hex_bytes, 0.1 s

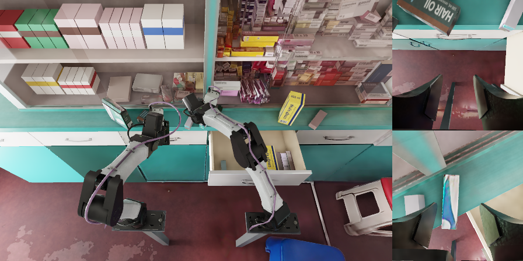R 56 919 654, 36 63 69, 89 0 -46, 76. L -174 875 506, -1 72 70, 100 1 1, 54. Camera 1185, -1 85 53, 100 1 0

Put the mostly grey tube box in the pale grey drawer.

7EF7E981D7FA8058082238008008008008008005F4
